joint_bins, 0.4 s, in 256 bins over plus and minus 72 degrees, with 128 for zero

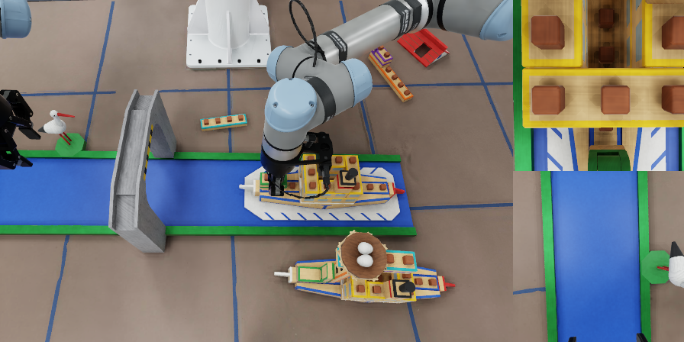R joints 60 -71 114 -106 127 134, 510 -395 216, -1 1 -100, -100 7 1, 57. L joints -39 -139 -79 -91 -118 -146, 543 87 75, 0 0 -100, 100 -8 0, 32. Camera 845 -9 791, -42 7 -91, 8 100 5

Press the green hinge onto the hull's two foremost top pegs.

128 128 128 128 128 128 167 128 128 128 128 128 128 1
